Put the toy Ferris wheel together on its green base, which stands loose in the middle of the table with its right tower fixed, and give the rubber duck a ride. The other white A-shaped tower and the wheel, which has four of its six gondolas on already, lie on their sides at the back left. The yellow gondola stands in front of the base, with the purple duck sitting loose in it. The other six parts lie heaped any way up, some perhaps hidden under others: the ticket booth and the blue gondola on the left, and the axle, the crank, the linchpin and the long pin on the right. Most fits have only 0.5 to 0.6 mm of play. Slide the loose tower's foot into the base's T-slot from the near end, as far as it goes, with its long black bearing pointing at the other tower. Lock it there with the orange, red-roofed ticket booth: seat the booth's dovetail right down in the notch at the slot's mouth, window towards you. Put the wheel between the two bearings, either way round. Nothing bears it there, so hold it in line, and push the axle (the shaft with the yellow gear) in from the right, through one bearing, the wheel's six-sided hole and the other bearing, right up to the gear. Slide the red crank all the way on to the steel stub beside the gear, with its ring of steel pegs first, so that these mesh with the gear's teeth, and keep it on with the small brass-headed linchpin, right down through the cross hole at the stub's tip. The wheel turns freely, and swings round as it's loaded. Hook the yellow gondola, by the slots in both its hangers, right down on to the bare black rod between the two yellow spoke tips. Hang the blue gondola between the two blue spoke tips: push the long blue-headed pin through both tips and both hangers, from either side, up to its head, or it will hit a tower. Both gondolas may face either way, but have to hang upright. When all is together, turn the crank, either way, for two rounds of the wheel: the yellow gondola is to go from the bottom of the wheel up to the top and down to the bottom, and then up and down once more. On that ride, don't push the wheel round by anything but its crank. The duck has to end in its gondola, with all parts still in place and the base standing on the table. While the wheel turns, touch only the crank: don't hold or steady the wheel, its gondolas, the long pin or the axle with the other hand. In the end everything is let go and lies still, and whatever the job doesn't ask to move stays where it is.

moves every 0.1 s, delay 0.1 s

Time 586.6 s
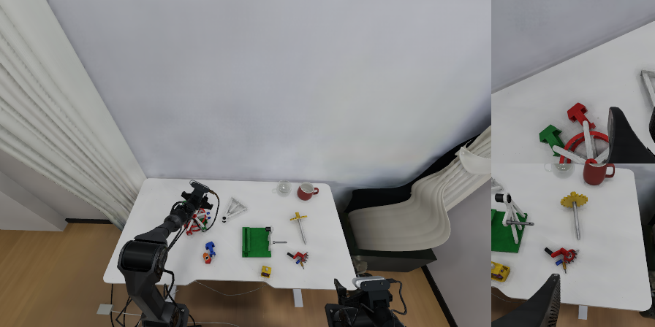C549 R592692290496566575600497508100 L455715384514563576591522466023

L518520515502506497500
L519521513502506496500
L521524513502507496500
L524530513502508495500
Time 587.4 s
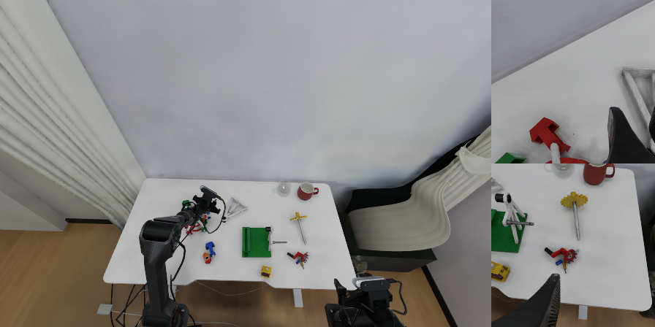C549 R592692290496566575600497508100 L465736390527563573588515454023

L520523504501506495500
L520522502501506495500
L521524501500507494500
L522527500500507494500
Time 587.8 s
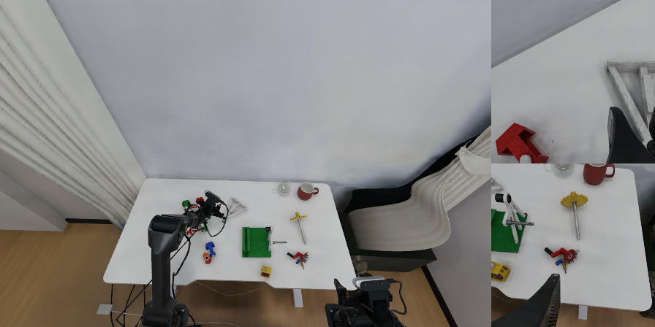C549 R592692290496566575600497508100 L470746390534563570585511449023

L520524499500506494500
L518518498500505495500
L516513498501504495500
L514510499501504496500
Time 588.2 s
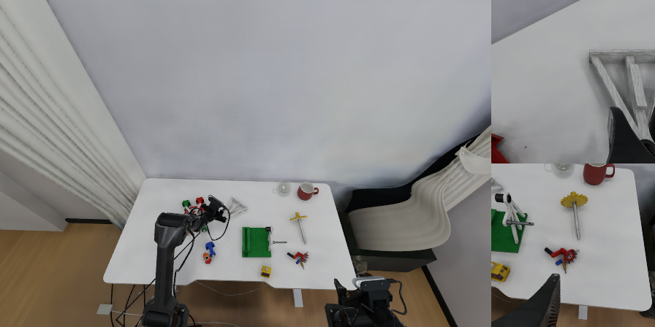C549 R592692290496566575600497508100 L474756388541563566582505444023

L512508499501503496500
L511506500501503497500
L510505500501502497500
L510504501501502497500
